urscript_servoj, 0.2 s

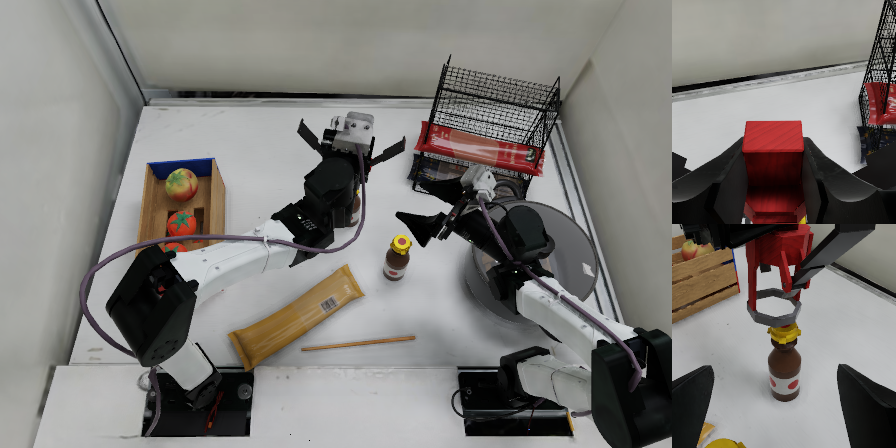R joints 17 65 24 48 -37 5, 303 -107 230, 60 80 9, 80 -60 -1, 80. L joints -49 92 65 28 -39 4, 397 13 287, 98 -18 0, -18 -98 -5, 32. Camera -155 46 951, 49 -1 -87, 0 -100 1
servoj([0.2900, 1.1303, 0.4247, 0.8364, -0.6396, 0.0789]) # right
rq_move(23) # right
servoj([-0.8616, 1.6000, 1.1382, 0.4812, -0.6796, 0.0760]) # left
rq_move(162) # left

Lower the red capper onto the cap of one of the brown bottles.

servoj([-0.8718, 1.6111, 1.1152, 0.6115, -0.6956, 0.0856]) # left
rq_move(255) # left
